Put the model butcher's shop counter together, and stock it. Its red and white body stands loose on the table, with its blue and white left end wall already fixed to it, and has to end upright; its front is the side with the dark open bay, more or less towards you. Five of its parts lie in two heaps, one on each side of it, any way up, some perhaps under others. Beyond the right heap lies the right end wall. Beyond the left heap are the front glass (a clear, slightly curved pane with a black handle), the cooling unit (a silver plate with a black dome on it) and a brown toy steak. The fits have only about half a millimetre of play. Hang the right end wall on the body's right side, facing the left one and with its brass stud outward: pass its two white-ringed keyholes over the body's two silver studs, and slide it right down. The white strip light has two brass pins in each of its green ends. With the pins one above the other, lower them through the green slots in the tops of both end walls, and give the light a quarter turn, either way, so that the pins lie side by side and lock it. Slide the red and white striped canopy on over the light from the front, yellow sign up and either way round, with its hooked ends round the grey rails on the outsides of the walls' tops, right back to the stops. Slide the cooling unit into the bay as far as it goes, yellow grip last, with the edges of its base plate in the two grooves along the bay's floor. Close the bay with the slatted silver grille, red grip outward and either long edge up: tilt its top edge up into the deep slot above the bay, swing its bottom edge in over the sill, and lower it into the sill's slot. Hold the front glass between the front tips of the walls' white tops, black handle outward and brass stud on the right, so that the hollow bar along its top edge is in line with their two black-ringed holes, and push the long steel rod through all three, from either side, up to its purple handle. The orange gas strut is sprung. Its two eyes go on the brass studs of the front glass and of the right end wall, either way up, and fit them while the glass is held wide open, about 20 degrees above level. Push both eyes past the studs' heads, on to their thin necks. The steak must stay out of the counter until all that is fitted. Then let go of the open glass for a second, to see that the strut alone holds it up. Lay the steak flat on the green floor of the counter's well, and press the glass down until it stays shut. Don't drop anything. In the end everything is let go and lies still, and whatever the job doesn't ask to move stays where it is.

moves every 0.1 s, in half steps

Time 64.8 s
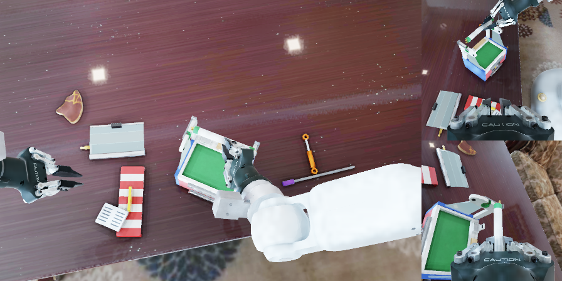C569 R507738343474561575526430566015e603641297 L441710313556582515526500403016e384663215

R485506505e454460514
R490498508
R499498506
Re491486502
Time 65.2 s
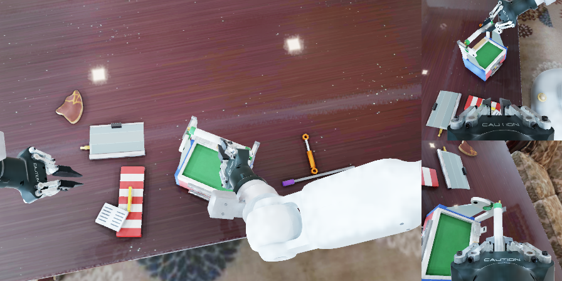C569 R506738344474561575525430566015e598637299 L441710313556582515526500403016e384663215

Re492486500
R499496504
hold
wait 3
R501504496501496502490
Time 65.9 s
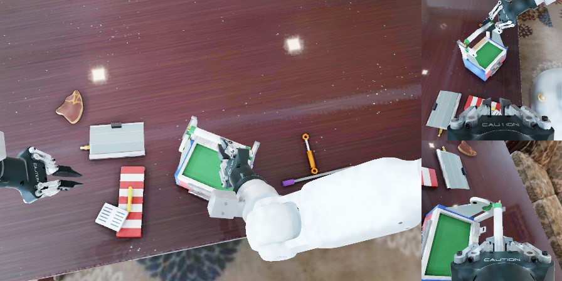C569 R505738344473560575525429566015e597635299 L441710313556582515526500403016e384663215

R502508492503492505490
R505512489501494504490e494484499
R504512491e487484501
hold
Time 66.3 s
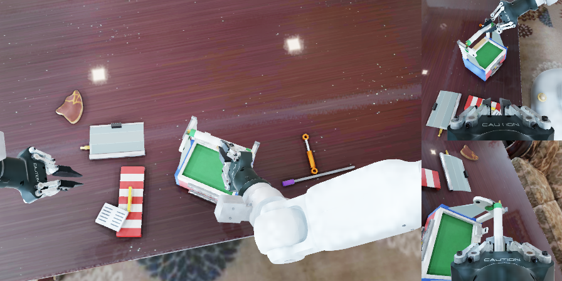C569 R506739343470559575525429566015e597634299 L441710313556582515526500403016e384663215

hold
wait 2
R498500500502498500490
R498502500501496502490
R500508498
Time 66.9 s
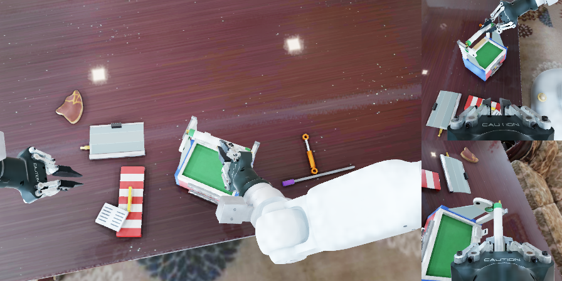C569 R505739343468558575525429565015e596634299 L441710313556582515526500403016e384663215

R502512499e485494503
R498512500e478492505
R498510500
R500512500
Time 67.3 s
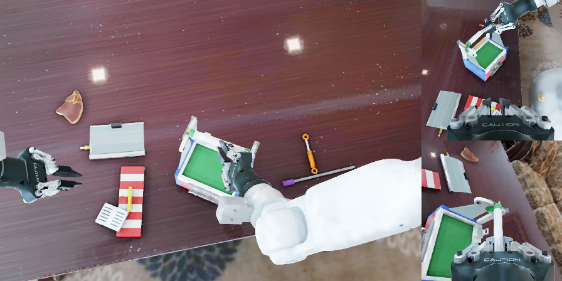C569 R505740343468557575525428565015e594633299 L441710313556582515526500403016e384663215

R500514500501500502490
R500518500501500504490
R503520497501500504490
R505520495
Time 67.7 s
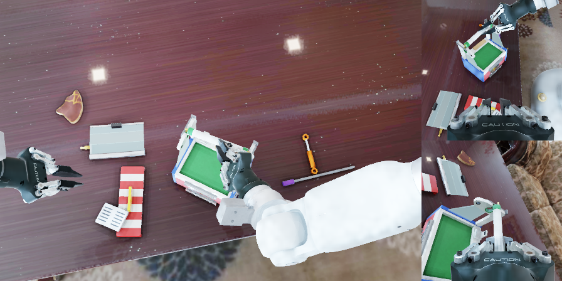C569 R504740344466554577527427563015e594635300 L441710313556582515526500403016e384663215

R507520496
R507520496
R507520496
R508520494
R508520494
R507520496
R507520496
R508520494
R508520494
R508520494
R508520494
R508520494
R504506493500502500490
R500492492506504501490
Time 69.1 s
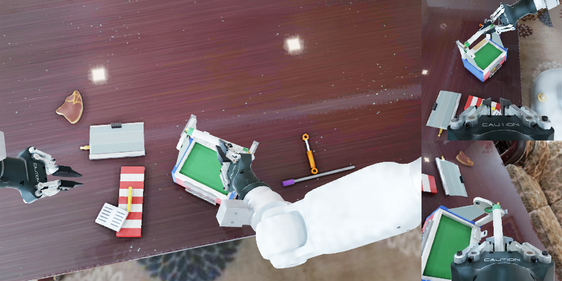C569 R505739344467553578529427562015e594636300 L441710313556582515526500403016e384663215

R500494492
R495498495
hold
hold
R498502500506498499490
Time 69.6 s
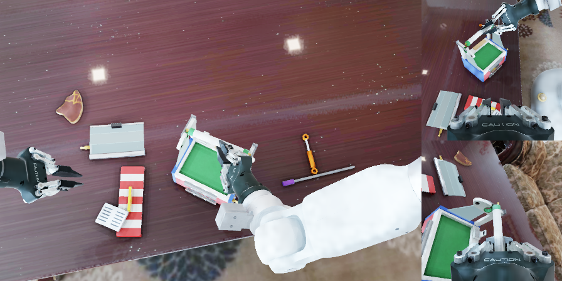C569 R505739343467551580529425560015e593637300 L441710313556582515526500403016e384663215

R496502499511498498490
R499512498507498497490
R500512500
R499510504
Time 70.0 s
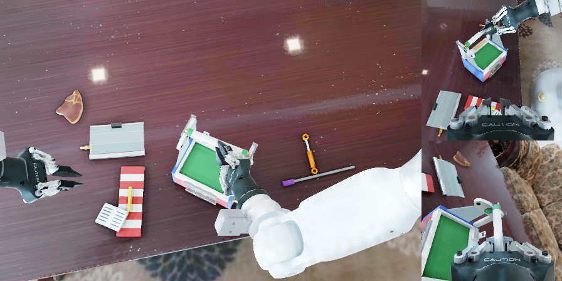C569 R504739343467548581528423557015e591639301 L441710313556582515526500403016e384663215

R497510503
R498510501500500502490
R498512500499500504490
R500516498501500506490
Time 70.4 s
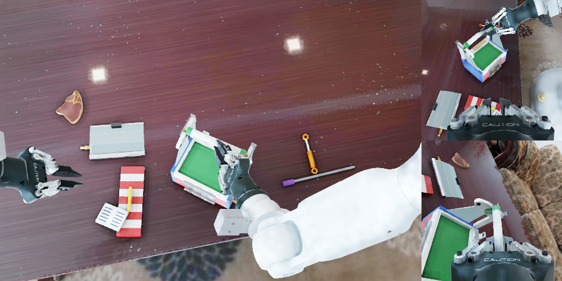C569 R503740344466546582530423556015e591640301 L441710313556582515526500403016e384663215

R502518499501500506490
R505518497
R507518497
R507518497
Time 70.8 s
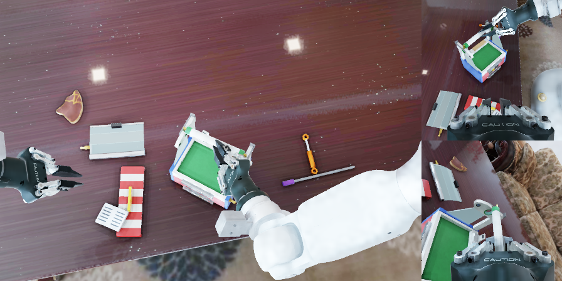C569 R503740344465544583532423555015e591642301 L441710313556582515526500403016e384663215

R507518497
R507518497
R507518497
R507518497
R507518497
R507518497
R507518497
R507518497
R507518497
R507518497
R504512499496502493490
R500506502496504489490
R495494505496504489490
R490486508498504491490
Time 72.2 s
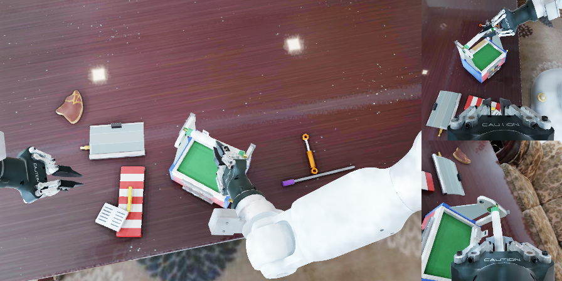C569 R503741344470549582528422557015e589641302 L441710313556582515526500403016e384663215

R492484508
R494490507
R497492505
R497492505
R496492507
R494492507
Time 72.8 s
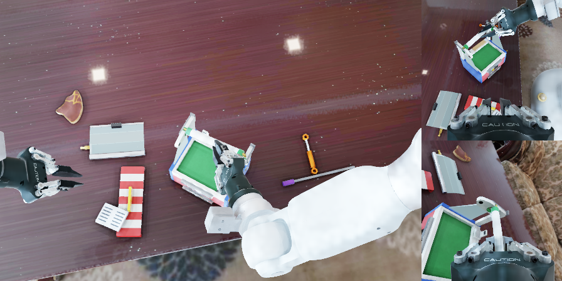C569 R503740344472550582527422557015e588640302 L441710313556582515526500403016e384663215

R497492505
R497494503
R497494503
R497496503
R498496501
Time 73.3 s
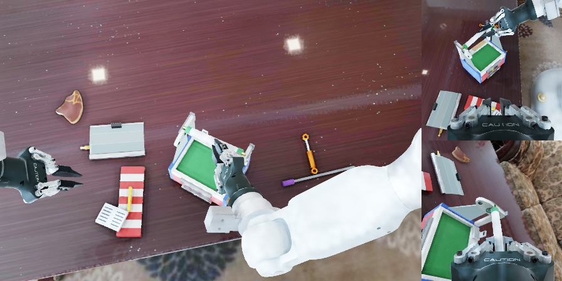C569 R502740344471549582527422557015e588639302 L441710313556582515526500403016e384663215

hold
hold
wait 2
R499498506502502499490
R496496509506506499490
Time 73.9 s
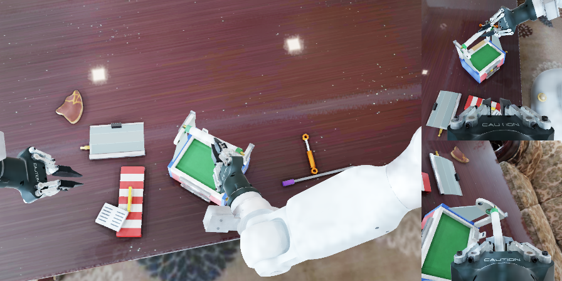C569 R502739345472548583528421555016e587640302 L441710313556582515526500403016e384663215

R496504507504504499490
R498514500
R500518498e485498503
R500518498e483496502
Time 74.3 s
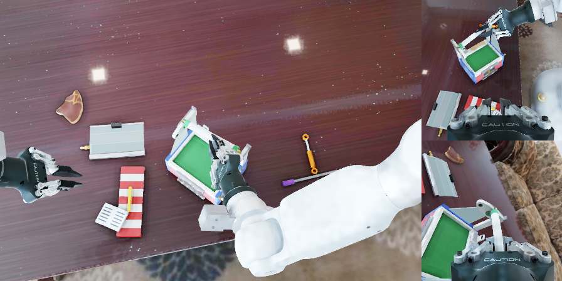C569 R501739347473546585529420553015e584641303 L441710313556582515526500403016e384663215

R501518496
R503520495498500501490
R506522493499500504490
R508524492501500504490
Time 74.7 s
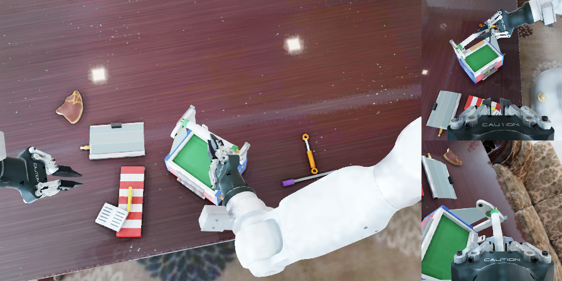C569 R500739347472544585531420551015e583642303 L441710313556582515526500403016e384663215

R508522492
R508520492
R506516493
R506516493
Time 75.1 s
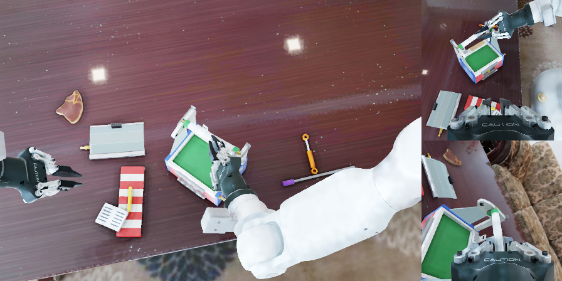C569 R501740347471543586532420551015e583643303 L441710313556582515526500403016e384663215

R504512493
R501510494
R501508494
R501508494
R501510494
R501510494
R501508494
R501508494
R501508494
R501508494
R501508494
R497502495494510492490
R495494495491522488490
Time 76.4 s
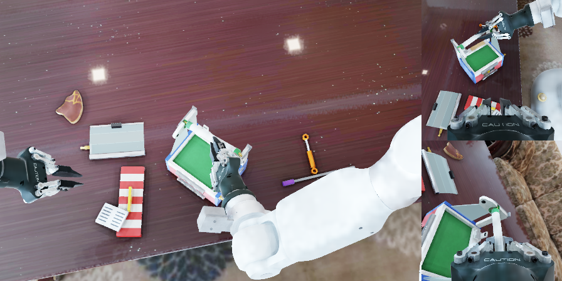C569 R501741346478547586531420552015e581644303 L441710313556582515526500403016e384663215

R484480498494524488490
R485476503496524489490
R491482504497514493490
R492488506e480486499
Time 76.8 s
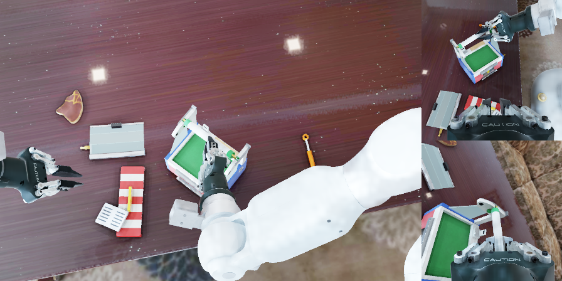C569 R499739346492551586533420551015e574644304 L441710313556582515526500403016e384663215

R499494504e488486499
R499494504
R499494504
R499494504
R499496504
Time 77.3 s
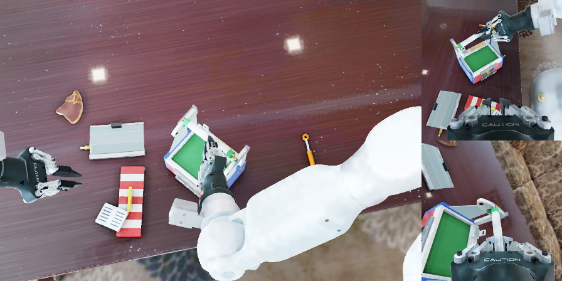C569 R499738346492551586533420551015e573643304 L441710313556582515526500403016e384663215

R499496504
hold
hold
hold
hold
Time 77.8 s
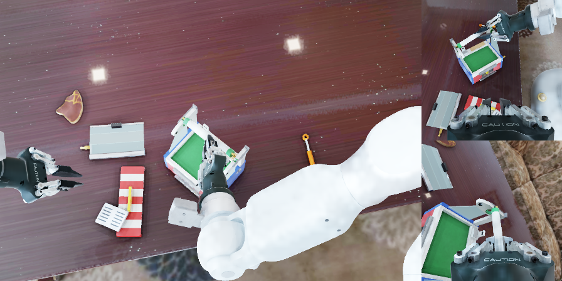C569 R499738346492551586533420550015e572642304 L441710313556582515526500403016e384663215

R500500500499508498490
R500500502497518495490
R496502501495520495490e439490498
R496506501495520495490e432480494
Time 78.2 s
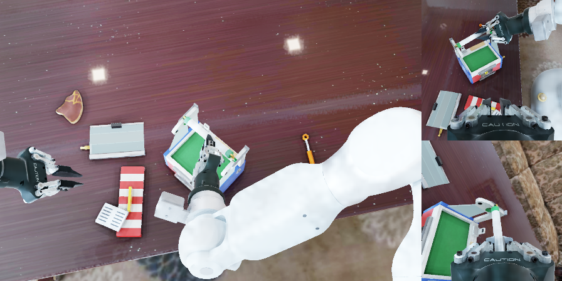C569 R499738346504553585536420548015e566642304 L441710313556582515526500403016e384663215

R497504503499512496490
R499508506
R499510504
R498510501e476484497
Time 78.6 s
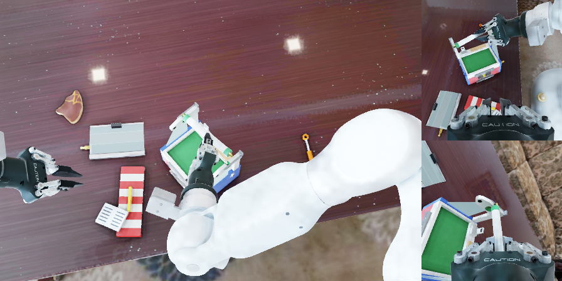C569 R499739347508553585537420546015e560641304 L441710313556582515526500403016e384663215

R499512498e476486497
R498510500501498502490
R501512496503498505490
R503514495503500505490
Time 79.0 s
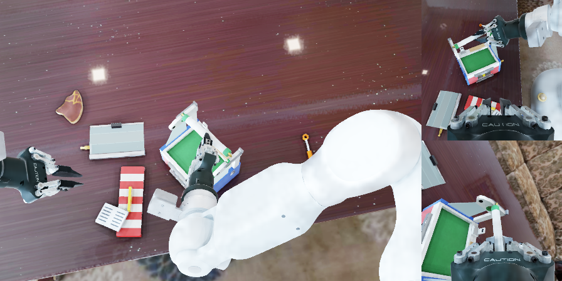C569 R498740348506551586539419545015e558640303 L441710313556582515526500403016e384663215

R504512493
R501510494
R501508494
R501508494
R501508494
R501508494
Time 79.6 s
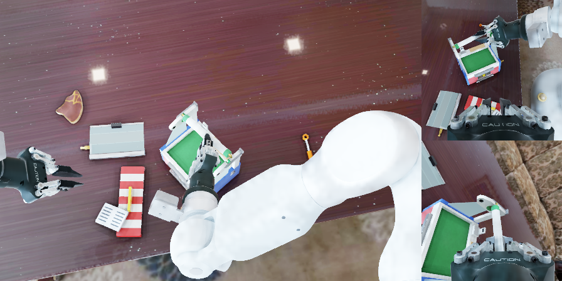C569 R498740348506550586539419544015e558641303 L441710313556582515526500403016e384663215

R501506494
R501506496
R501506496
R501504496
R501504496
R501504496
R500502498
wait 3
R499504498500508500490
R497508497498516501490
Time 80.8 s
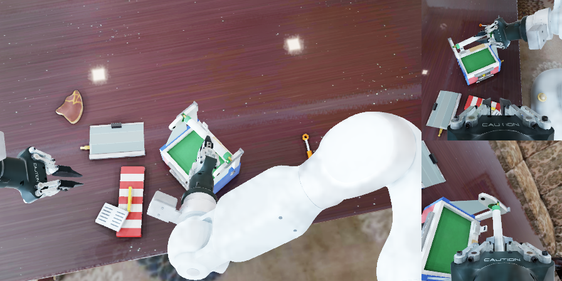C569 R499741347509551585541420544015e557642303 L441710313556582515526500403016e384663215

R492512498498518501490
R494510501498518501490
R496514499500512502490
R496518499
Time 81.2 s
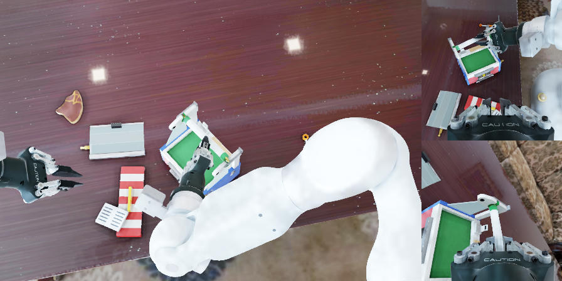C569 R498742347517551584546420539015e552645303 L441710313556582515526500403016e384663215

R499520496
R501518494
R501518494
R500500500500500500490
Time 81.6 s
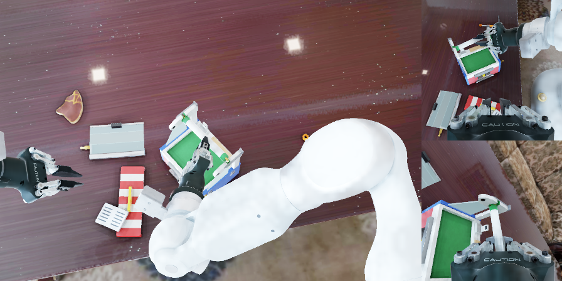C569 R498743347517551584546420539015e552645303 L441710313556582515526500403016e384663215

R500500500
R500494502
R499494504
R499494504
R499494504 L509512525498500510500
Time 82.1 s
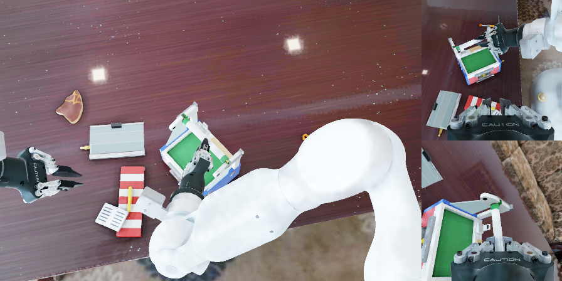C569 R498743346517552584545420540015e551644302 L441711314554582515527500404016e384663216

R499494504 L517526551494498519500
R499494504 L531530561493498521500
R499496504 L518520537495498511500e513476550
R499496504 L516518537495500511500e515466551
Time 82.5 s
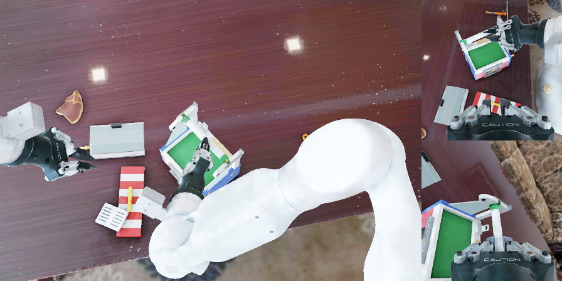C569 R498743347517551584545420539015e551644302 L445715323544589513528500404016e388662229

L511528552493496521500
L527534562493498523500
L518520539495498513500
L512520538495498513500e527464553
